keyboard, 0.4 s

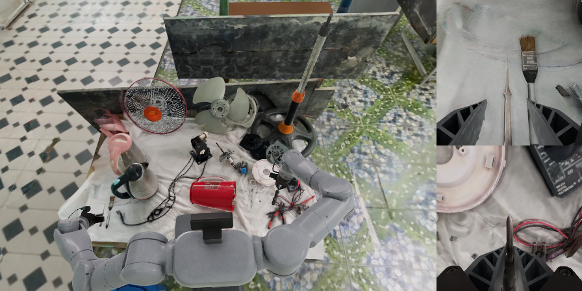R 306 1239 486, -5 99 -13, 91 -1 -41, 6. L -663 1281 353, -2 86 52, 100 0 3, 42. Camera 1329, -2 85 52, 100 2 0

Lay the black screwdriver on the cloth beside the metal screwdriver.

R> d1 r3 s1 x6 L> r2 w1
